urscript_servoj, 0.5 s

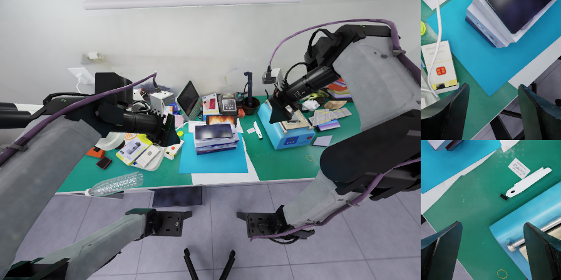R joints -9 112 117 -88 -30 -70, 378 -234 204, 18 47 -86, 89 -45 -6, 67. L joints 0 75 69 -55 33 24, 281 153 194, 40 -54 -74, -59 -77 24, 55. Camera 56 2 562, 50 3 -87, 1 -100 -3
servoj([-0.1534, 1.9625, 2.0380, -1.5339, -0.5150, -1.2153]) # right
rq_move(57) # right
servoj([0.0079, 1.3093, 1.2019, -0.9681, 0.5721, 0.4262]) # left
rq_move(94) # left

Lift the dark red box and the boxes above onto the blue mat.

servoj([-0.1196, 2.1562, 2.0735, -1.5629, -0.7360, -1.6928]) # right
rq_move(60) # right
servoj([0.1040, 1.2445, 0.8949, -0.6432, 0.9076, 0.7330]) # left
